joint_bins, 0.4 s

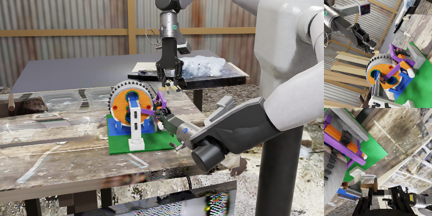R joints 122 28 -122 -98 -57 -51 -8, 393 23 191, 3 45 -89, -84 50 23, 34. L joints -70 68 112 -87 15 -47 32, 433 164 131, 42 -90 -4, -39 -14 -91, 17. Camera 489 1137 531, -6 -93 -36, -100 6 0

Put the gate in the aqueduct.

145 106 114 135 210 152 202 0 128 126 128 133 124 129 128 57
